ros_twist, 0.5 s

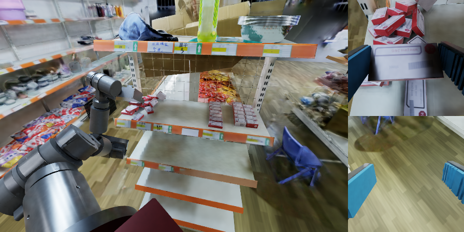R 505 -383 -236, 71 -3 -70, -5 -100 -2, 74. L 359 701 93, 65 40 -65, 52 -85 0, 67. Base. Head 48 33. Camera 26 58 458, 57 61 -55, 72 -69 -1

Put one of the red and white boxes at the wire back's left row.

right_twist: {linear: {x: 0.000, y: 0.001, z: 0.000}, angular: {x: 0.00, y: 0.00, z: 0.00}}
right_gripper: {position: 0.074}
left_twist: {linear: {x: 0.075, y: 0.000, z: -0.010}, angular: {x: -0.09, y: -0.05, z: 0.07}}
left_gripper: {position: 0.057}
cmd_vel: {linear: {x: 0.000, y: 0.000}, angular: {z: 0.000}}
head: {pan: 0.00, tilt: 0.00}
